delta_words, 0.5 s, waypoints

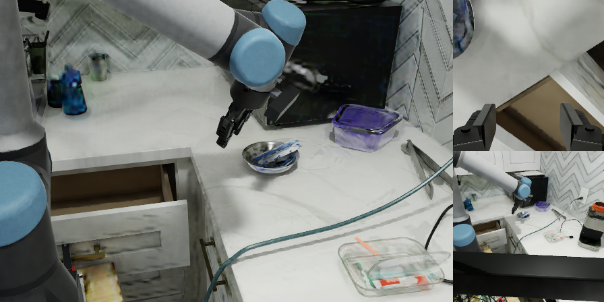R 7 426 873, -31 89 33, -51 14 -85, 46. Camera 813, 0 47 88, 100 0 0

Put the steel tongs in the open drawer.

R right 210 up 10 away 33 tipnear 7 cw 26 tipright 1
